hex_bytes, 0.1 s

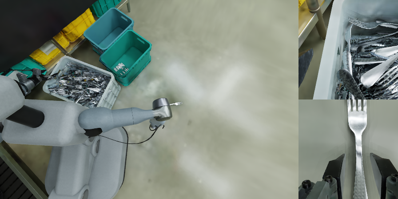R 88 1328 167, 11 96 24, 90 0 -43, 30. L -796 991 494, 24 60 76, 96 -1 -29, 101. Camera 1365, 0 97 25, 100 0 0

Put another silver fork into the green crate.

7FD7F382F800800800B43800800800800800800000
